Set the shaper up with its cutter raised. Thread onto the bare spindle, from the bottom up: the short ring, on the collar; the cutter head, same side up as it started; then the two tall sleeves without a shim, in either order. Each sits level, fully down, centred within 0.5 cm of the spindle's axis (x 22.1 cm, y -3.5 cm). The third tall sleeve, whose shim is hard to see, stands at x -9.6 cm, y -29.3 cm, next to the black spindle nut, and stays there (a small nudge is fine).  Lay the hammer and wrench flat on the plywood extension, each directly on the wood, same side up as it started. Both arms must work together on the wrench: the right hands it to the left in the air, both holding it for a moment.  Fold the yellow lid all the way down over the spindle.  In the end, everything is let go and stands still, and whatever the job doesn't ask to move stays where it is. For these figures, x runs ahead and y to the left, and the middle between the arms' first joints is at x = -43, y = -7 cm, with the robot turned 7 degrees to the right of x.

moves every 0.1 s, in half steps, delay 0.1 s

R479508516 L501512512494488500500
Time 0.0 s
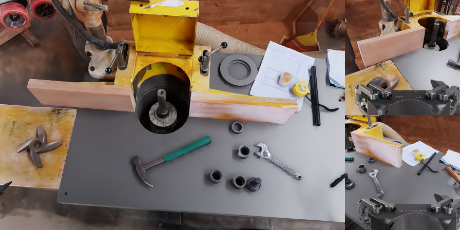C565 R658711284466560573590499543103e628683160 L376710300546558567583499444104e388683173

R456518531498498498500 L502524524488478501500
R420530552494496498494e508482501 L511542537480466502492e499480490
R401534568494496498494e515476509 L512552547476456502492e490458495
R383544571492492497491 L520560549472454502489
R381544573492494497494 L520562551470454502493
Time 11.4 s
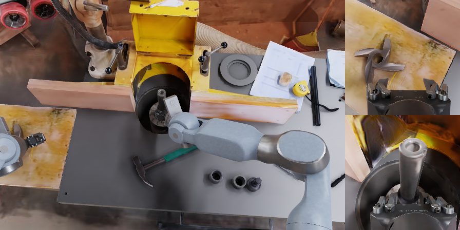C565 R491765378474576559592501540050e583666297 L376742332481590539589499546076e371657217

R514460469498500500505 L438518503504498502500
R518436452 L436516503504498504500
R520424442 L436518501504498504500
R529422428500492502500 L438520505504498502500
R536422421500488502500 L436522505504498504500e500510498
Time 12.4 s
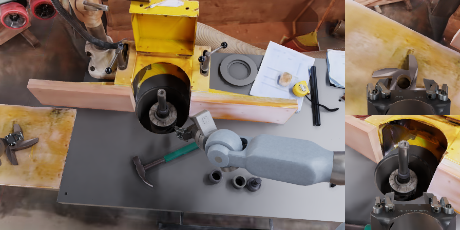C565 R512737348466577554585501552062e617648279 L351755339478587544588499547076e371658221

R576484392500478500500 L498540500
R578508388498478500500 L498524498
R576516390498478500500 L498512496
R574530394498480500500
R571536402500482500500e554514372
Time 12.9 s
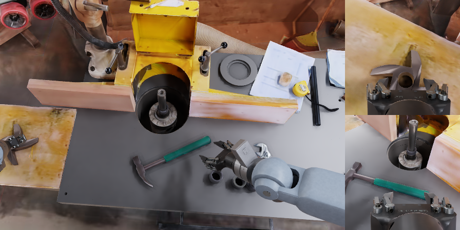C565 R531736322456576547573500568065e640646250 L351761339477587544588499547076e371658224

R560538415498486500500e538512387
R549532430498488500500
R536524451500492500500
R527520464498494500500
R511508481
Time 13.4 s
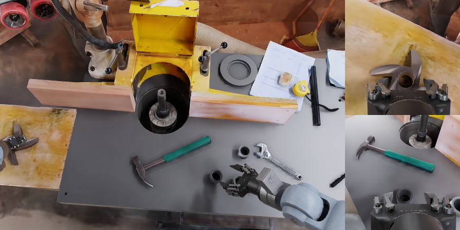C565 R545745305451577541565500576065e649651225 L351761339477587544588499547076e371658224

R506502496
hold
hold
hold
L500500500500500500460
L500500500500500500460
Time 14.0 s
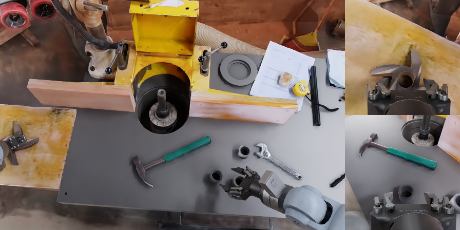C565 R545745303450577540564501577065e649651222 L351761339477587544588499547072e371658224

L500500500500500500460
L502500502500500500460
L500500500500500500460
L500500500500500500460
L510474499
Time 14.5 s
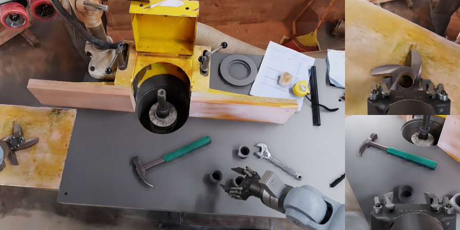C565 R546745303450577540564501577065e649651222 L351761339477587544588500547064e371658223

L518448499
L539418507504502500490
L554400522508504499490
L590412523506514498490
L612426522506520500490
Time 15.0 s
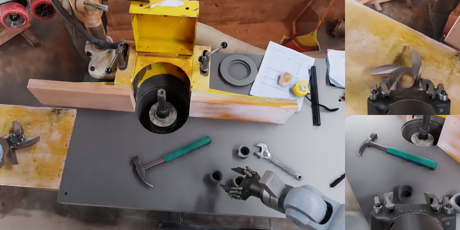C565 R546745303450577540564501577065e649651222 L359749337478588543589500545064e371658219

L630436520506522500490
L638438520504524500490
L640440523504524500490
L640440525506522500490
L640444527506518500490
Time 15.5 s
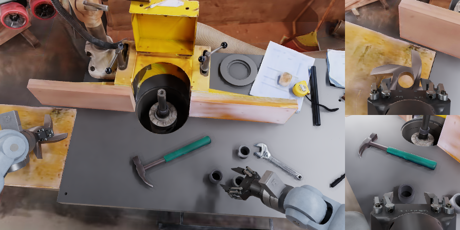C565 R546745303450577540564501577065e649651222 L390738339487588546596500529064e371659222

L638446528506516500490
L641448531506514500490
L637450532504512502490
L637454534504510502490
L637454534506508500490
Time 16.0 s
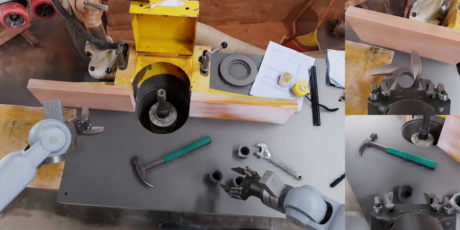C565 R546745303450577540564501577065e649651222 L424730344492588547598500518064e374657240

L635456534506506500490
L635454534504506500490e552462610
L635456536504506500490e562452610
L625456539506506502490
L616468547504504502490
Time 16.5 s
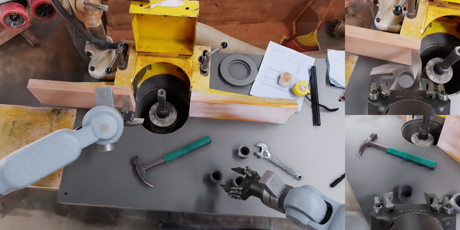C565 R546745303450577540564501577065e649651222 L462722351495588548599500511064e389651270

L611476558504504500490
L592486575
L578496580e581478564
L559504584e574482555
L547504585
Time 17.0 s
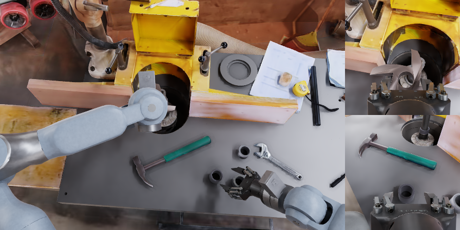C565 R546745303450577540564501577065e649651222 L485723364496588548600499508064e406647288

L528504572
L522502554
L508494531
L501486518
L497486510
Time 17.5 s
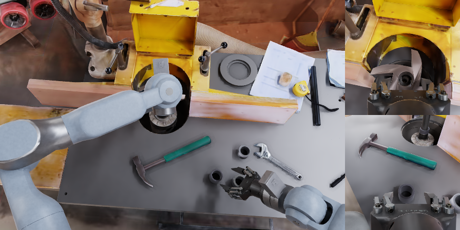C565 R546745303450577540564501577065e649651222 L492726375496587548600499509064e417648295

L499486510
L499486508
L499486508
L500486506
L500488506
L500492504
hold
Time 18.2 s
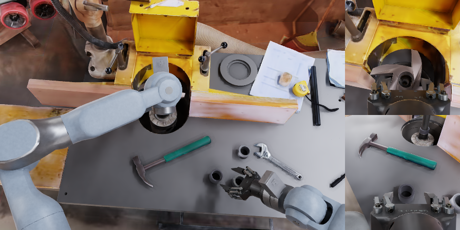C565 R546745303450577540564501577065e649651222 L491725376496587549600499510064e417647295

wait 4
L500504500
L500508502
L500512500
L500516500
L500516498
L500516498
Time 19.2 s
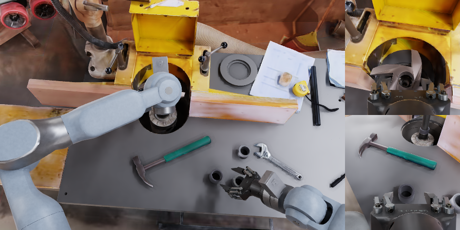C565 R546745303450577540564501577065e649651222 L491726377496587550600499510064e417648295

L502516496
L502516496
L502516496
L502516496
L502530496
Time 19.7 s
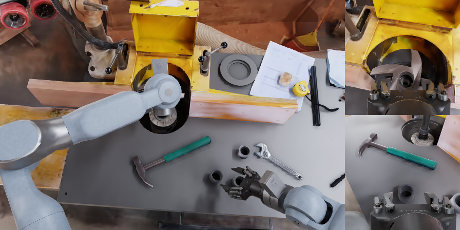C565 R546745303450577540564501577065e649651222 L491728377496587550600499510064e417650295

L502544496
L502552494e502532504
L502552496e502532504
L502550496
L502548498
